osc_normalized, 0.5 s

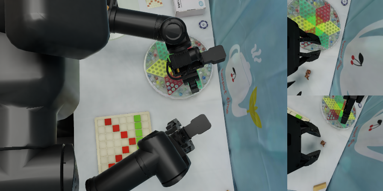R 332 -135 80, 34 18 -92, 46 -89 -1, 61. L 388 53 60, 28 -9 -96, 18 -97 15, 27. Camera 178 -210 1092, 1 22 -98, 100 -7 0

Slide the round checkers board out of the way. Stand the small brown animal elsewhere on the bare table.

[0.046, 0.050, -0.075, -0.028, 0.061, 0.048, -0.18, -0.024, -0.155, -0.070, -0.015, 0.106, 0.073, 0.64]
